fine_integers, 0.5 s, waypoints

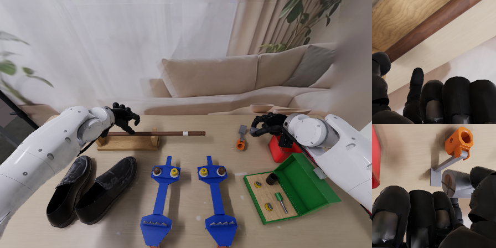R 601 -300 121, 11 68 -72, -90 37 22, 28, tips -12 -131 202, 7 -167 203, -4 -124 120, -5 -129 104, 21 -117 96. L 634 233 110, -4 -34 -94, 100 0 -4, 41, tips -25 133 205, -1 177 197, -4 128 108, 4 136 94, 15 128 80. Camera 161 -10 622, 70 1 -72, 0 -100 -1
60127,-29992,12051,-13172,21676,7799,2763,-1206,-13054,20170,676,-16725,20310,-381,-12351,11956,-476,-12891,10394,2061,-11736,9644,63399,23315,11012,20397,20563,-4054,4122,-2491,13312,20472,-128,17673,19696,-393,12753,10773,442,13609,9413,1482,12798,8004

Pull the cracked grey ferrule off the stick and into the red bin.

58131,-39380,13238,-9906,23273,8168,0,-1215,-13055,20171,673,-16730,20313,-379,-12350,11958,-474,-12890,10395,2062,-11736,9645,63408,23379,11072,20406,20536,-4059,4511,-2478,13320,20470,-120,17662,19690,-393,12753,10773,442,13610,9413,1484,12797,8006
